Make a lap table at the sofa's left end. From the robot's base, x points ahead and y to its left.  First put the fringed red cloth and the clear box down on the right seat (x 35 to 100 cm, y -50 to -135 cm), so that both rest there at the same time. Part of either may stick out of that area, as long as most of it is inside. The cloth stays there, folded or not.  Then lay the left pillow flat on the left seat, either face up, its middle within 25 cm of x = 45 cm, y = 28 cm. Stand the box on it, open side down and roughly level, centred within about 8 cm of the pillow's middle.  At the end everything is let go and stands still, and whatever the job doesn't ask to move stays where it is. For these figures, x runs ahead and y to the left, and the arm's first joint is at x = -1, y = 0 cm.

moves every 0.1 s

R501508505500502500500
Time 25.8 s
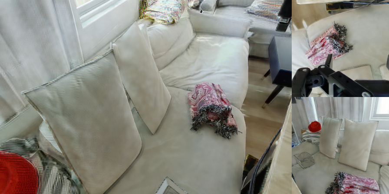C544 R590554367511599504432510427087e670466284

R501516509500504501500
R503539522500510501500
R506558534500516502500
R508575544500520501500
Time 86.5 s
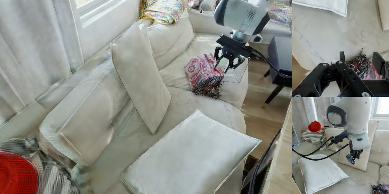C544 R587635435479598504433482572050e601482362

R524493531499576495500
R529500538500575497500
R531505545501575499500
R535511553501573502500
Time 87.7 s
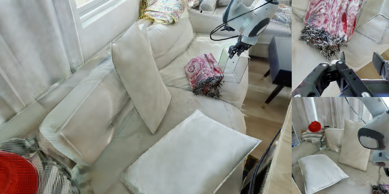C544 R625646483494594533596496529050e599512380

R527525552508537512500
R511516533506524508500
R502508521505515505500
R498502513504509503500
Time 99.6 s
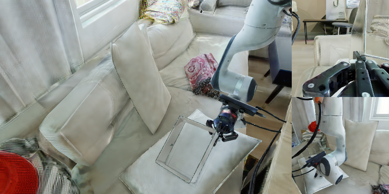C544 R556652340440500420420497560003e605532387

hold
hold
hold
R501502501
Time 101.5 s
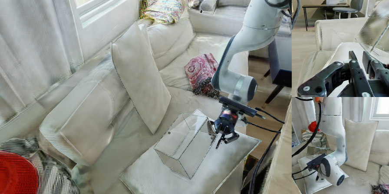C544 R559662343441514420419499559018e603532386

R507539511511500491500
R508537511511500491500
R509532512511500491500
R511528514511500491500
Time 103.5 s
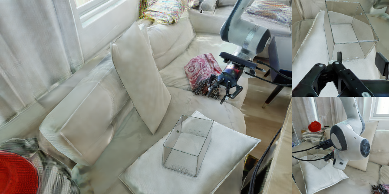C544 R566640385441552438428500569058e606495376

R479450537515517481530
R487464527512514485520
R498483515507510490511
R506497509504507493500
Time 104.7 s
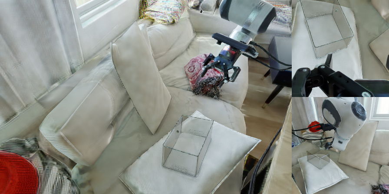C544 R560625395443571458440500580088e607477360

R500503501
hold
hold
R499500502
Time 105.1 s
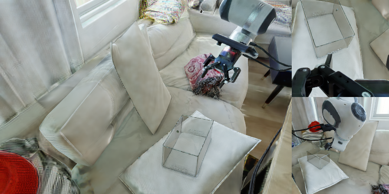C544 R560626395444571458441501580088e607477360

R499499502
R499499502
R499499502
R499499502
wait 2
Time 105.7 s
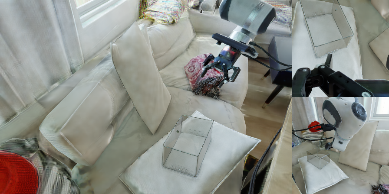C544 R560626396443571458441500580088e607477360

hold
hold
hold
hold
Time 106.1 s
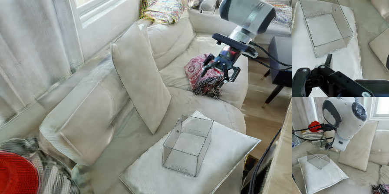C544 R560626396443571458441500581088e607477360

hold
hold
hold
hold
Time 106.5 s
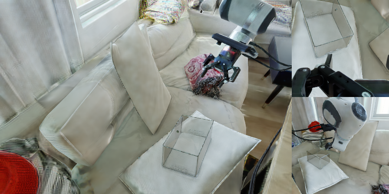C544 R560626396443571458441501581088e607478360

hold
hold
hold
hold
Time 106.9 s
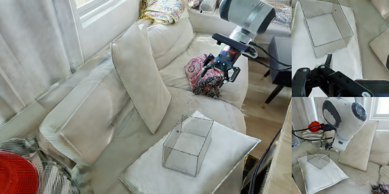C544 R560626396443571458441500580088e607478360

done
